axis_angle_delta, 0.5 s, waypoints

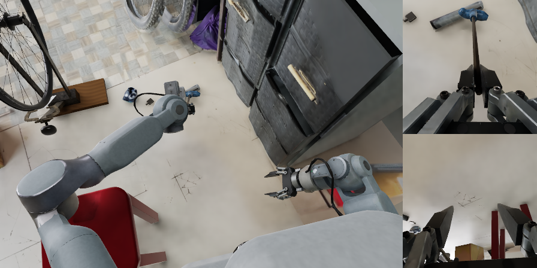R 256 -183 242, 16 52 -84, -96 29 -1, 59. L 603 34 243, 44 -19 -88, -13 -98 15, 8. Camera 114 81 1194, 37 -8 -93, -21 -98 0

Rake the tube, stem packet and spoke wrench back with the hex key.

right position: 0.0 0.0 0.0; rotation: -0.57 -0.76 0.33 0.1; gripper: 6.0
left position: 4.1 -1.1 -0.1; rotation: 0.22 -0.15 0.96 12.2; gripper: 0.0
